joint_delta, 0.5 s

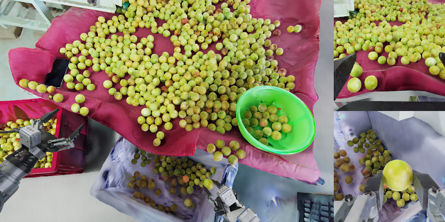R joints -88 4 10 134 58 -18 6, 311 -159 339, 46 49 -74, 73 -69 0, 36. L joints 99 -63 -72 -135 -38 37 27, 413 324 529, 91 -28 -30, -28 -96 2, 101. Camera 292 -17 1091, 33 9 -94, 21 -98 -1

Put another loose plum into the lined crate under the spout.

R537612467487427425489494
